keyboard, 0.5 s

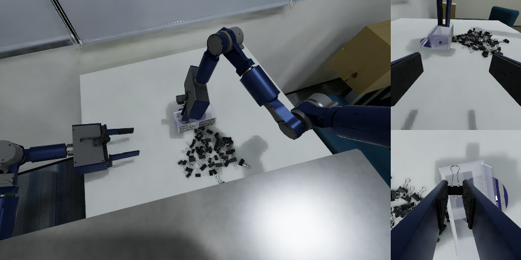R -39 572 414, -30 95 -3, -11 0 99, 17. L -219 570 303, 87 35 34, 36 0 -93, 86. Base. Head -14 58. Camera 655, 0 85 52, 100 0 0

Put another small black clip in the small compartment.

R> d1 f10 w21 q7 j2 x13
